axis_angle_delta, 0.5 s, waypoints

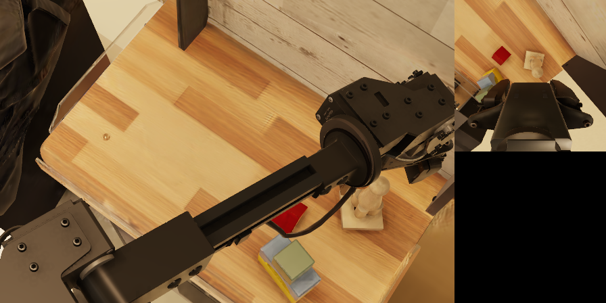R 312 -104 145, 0 1 -100, 73 -68 -1, 55. Camera 74 -109 767, 27 19 -94, 59 -81 0

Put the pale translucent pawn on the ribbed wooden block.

position: 0.0 -0.1 0.4; rotation: -0.73 0.55 -0.40 0.2; gripper: 5.6
